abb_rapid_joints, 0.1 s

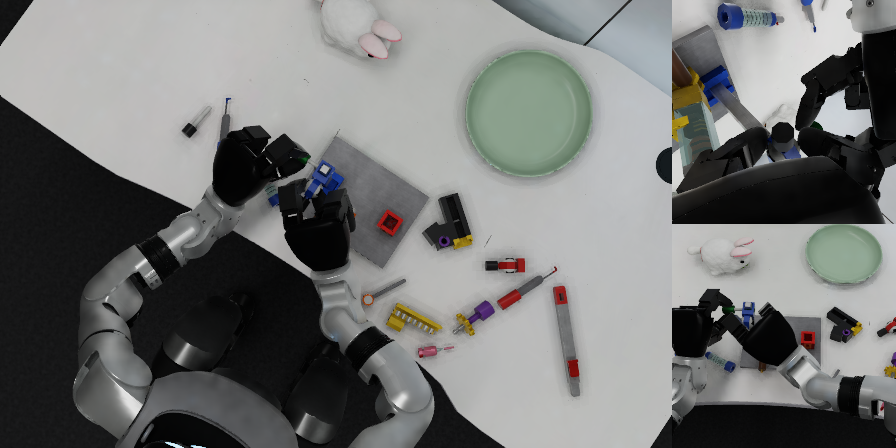R joints -53 -19 84 13 -45 37 -43, 350 79 132, 70 47 -54, 5 72 70, 25, tips -10 58 134, -11 92 132, -47 33 64. L joints -20 32 -31 16 31 1 50, 382 114 136, 72 -54 -43, 49 -3 87, 13, tips 4 71 122, 6 91 129, 44 39 55. Camera 242 -26 1392, 6 4 -100, 50 -87 0
T_ROB_R: MoveAbsJ [-53.2,-18.9,83.8,13.1,-45.3,37.2,-42.6], vmax, fine, tool0;
T_ROB_R: g_MoveTo 24.9;
T_ROB_R: Set_thumb [-10.1,57.8,134.0];
T_ROB_R: Set_index [-10.8,91.5,131.5];
T_ROB_R: Set_middle [-46.7,32.7,64.2];
T_ROB_L: MoveAbsJ [-19.8,32.0,-31.3,15.9,31.4,1.0,50.0], vmax, fine, tool0;
T_ROB_L: g_MoveTo 13.1;
T_ROB_L: Set_thumb [3.5,71.1,122.5];
T_ROB_L: Set_index [5.9,91.2,128.5];
T_ROB_L: Set_middle [44.0,38.6,54.9];

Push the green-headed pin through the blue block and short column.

T_ROB_R: g_MoveTo 0.0;
T_ROB_R: Set_thumb [-10.1,57.7,134.0];
T_ROB_R: Set_index [-11.0,92.3,131.8];
T_ROB_L: MoveAbsJ [-20.0,31.3,-31.8,15.0,31.7,1.9,49.4], vmax, fine, tool0;
T_ROB_L: g_MoveTo 0.0;
T_ROB_L: Set_index [6.1,91.9,128.8];
